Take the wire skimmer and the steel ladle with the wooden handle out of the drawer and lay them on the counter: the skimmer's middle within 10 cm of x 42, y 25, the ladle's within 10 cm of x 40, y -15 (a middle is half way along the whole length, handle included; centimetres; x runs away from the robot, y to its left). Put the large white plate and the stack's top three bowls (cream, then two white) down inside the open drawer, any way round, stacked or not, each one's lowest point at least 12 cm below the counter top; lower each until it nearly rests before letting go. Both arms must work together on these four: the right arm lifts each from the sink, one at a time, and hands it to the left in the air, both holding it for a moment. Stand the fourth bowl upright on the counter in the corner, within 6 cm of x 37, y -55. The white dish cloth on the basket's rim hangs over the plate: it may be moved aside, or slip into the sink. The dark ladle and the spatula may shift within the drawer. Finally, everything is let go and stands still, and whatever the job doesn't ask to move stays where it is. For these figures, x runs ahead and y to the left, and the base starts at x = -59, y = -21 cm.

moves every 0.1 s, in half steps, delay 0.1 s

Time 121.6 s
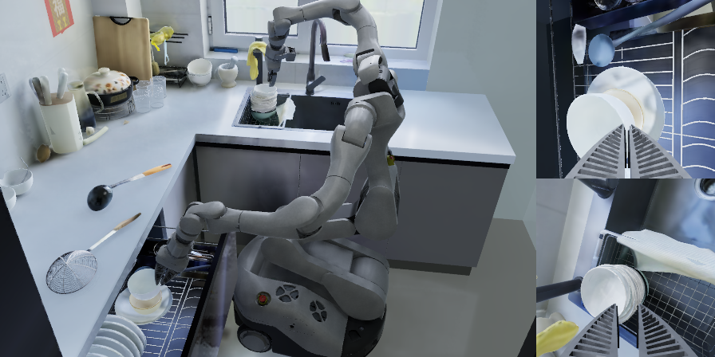C535 R500747806490590542521543412024e580654756 L405817549457590508589544486003e522715521 E500533

R499500502
R499500502
hold
hold
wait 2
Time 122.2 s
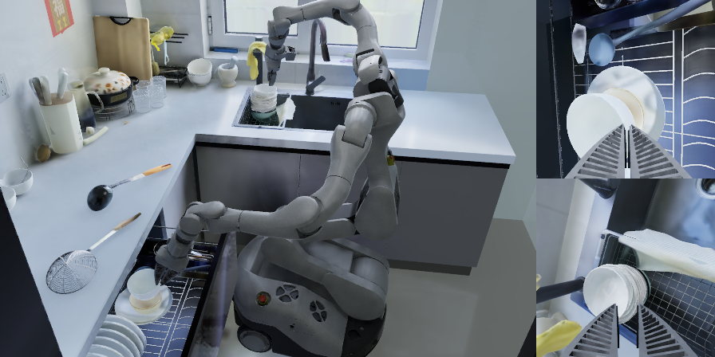C535 R500746807490590542520543412024e580654756 L405816549456590508588544485003e522715522 E500533

hold
R499512504 L496514499499504502498
R498522509 L494528500497510505498
R497542518 L497546505499514504498
R494554524501500498500 L497554505500516506498
R494554522 L499550504499510504498
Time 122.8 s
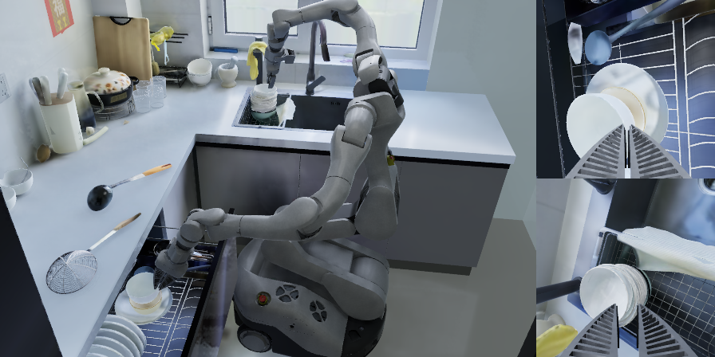C535 R499752809490590542520543412024e579656757 L403822548453588509585548479003e521717522 E500533

R493546521 L504542505
R493538519 L502534508
R495536518 L498526509
R494528516 L498514509502504499540
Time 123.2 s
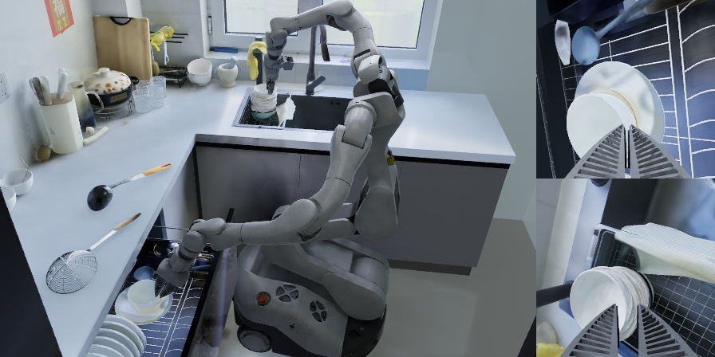C535 R498761812491590542520543412024e576661758 L403830547452587510584548477003e521720524 E500533

R495522512e493526506 L500504508502504499540
R494512508500500500476e495522505 L500502506500502500528
R507510502499502498477 L502502506500500500506
R507502502501502498495 L502502508
